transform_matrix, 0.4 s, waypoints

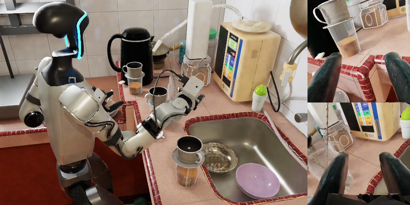R 426 -93 267, 87 48 -12, 42 -85 -33, 36. L 224 193 154, 97 26 5, 26 -92 -30, 53. Camera -119 -733 738, 42 74 -53, 87 -50 0
right matrix: 0.256 0.420 0.871 0.426 -0.234 -0.847 0.477 -0.093 0.938 -0.326 -0.118 0.267; gripper: 0.036
left matrix: 0.031 0.259 0.965 0.224 -0.304 -0.918 0.256 0.193 0.952 -0.301 0.050 0.154; gripper: 0.053

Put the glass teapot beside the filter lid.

right matrix: 0.301 0.500 0.812 0.419 -0.255 -0.778 0.574 -0.084 0.919 -0.380 -0.107 0.305
left matrix: 0.045 0.389 0.920 0.178 -0.184 -0.902 0.391 0.217 0.982 -0.187 0.031 0.125; gripper: 0.049
